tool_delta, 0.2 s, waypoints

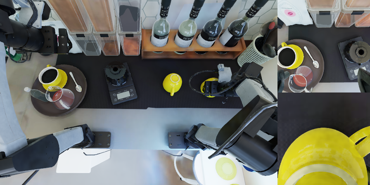R 354 662 247, -2 93 36, 100 2 0, 84. L -274 381 293, 0 87 49, 100 1 -1, 98. Camera 693, -1 95 33, 100 1 0

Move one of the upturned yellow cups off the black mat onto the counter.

R512502470498499500483
